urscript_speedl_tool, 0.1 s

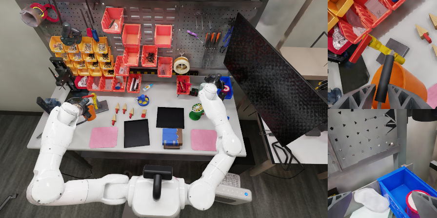R 382 917 844, 44 42 79, 85 11 -52, 66. L -486 904 599, -11 75 65, 74 50 -45, 13. Camera 1198, 1 84 54, 100 -1 0

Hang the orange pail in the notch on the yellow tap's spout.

speedl(in_tool([0.000, 0.000, 0.000, 0.00, 0.00, 0.00]), a=5) # right
rq_move(42) # right
speedl(in_tool([0.034, 0.067, -0.008, -0.35, 0.69, 0.56]), a=5) # left
rq_move(255) # left
